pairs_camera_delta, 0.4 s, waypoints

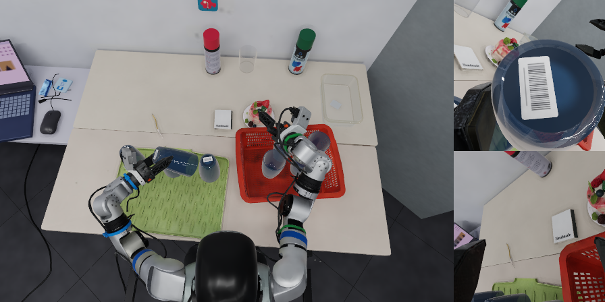R 128 -93 861, -43 -59 69, 67 30 68, 81. L -183 14 865, 75 -59 30, 51 23 -82, 64. Camera 1015, 0 -39 -92

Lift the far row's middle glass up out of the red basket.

R: position x=+42 y=+3 z=+33 rotation rx=-3.8 ry=+24.7 rz=-9.7 grip=+1 | L: position x=-84 y=+84 z=+1 rotation rx=+0.1 ry=-26.3 rz=+4.6 grip=-16
